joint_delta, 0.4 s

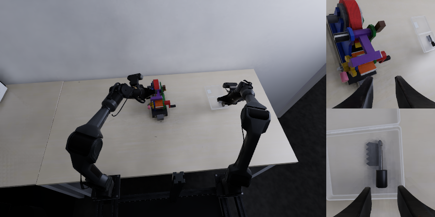R joints -14 128 -92 12 49 -23, 470 -378 46, 24 12 -96, 6 -99 -11, 29. L joints -19 97 -79 -29 43 3, 401 84 247, 47 -50 -73, -23 -87 45, 26. Camera -173 20 1005, 54 0 -84, -2 -100 -1

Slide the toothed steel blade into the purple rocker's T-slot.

R499502500509495498501 L500500500500500500499
